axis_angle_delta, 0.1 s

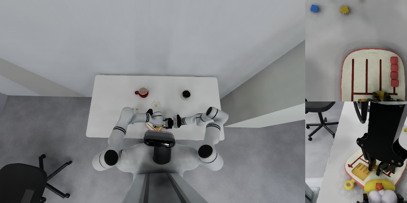R 235 -86 26, 3 70 -71, 100 -4 0, 52. L 234 -18 32, 0 -3 -100, 73 -68 2, 13. Camera 46 22 1264, 30 -1 -95, -3 -100 0

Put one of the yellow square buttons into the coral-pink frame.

right position: 0.0 0.0 0.0; rotation: -0.64 -0.60 0.48 0.1; gripper: 4.6
left position: 0.2 0.1 0.1; rotation: -0.67 0.17 0.72 0.4; gripper: 0.0
